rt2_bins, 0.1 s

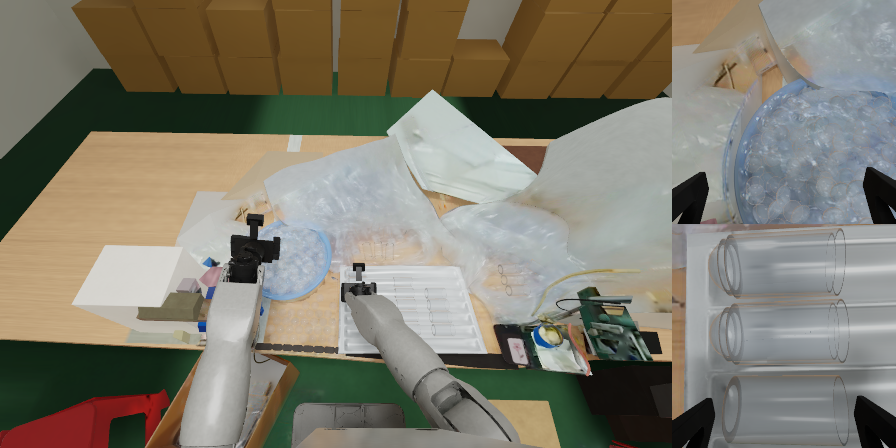R 532 -24 64, 43 -5 -90, -3 -100 4, 80. L 590 296 341, 77 10 -63, 0 -99 -15, 89. Base. Camera 159 59 1064, 56 0 -83, 0 -100 0

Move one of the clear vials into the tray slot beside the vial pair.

0 121 123 138 128 129 128 28 128 128 128 128 128 128 3 128 128 128
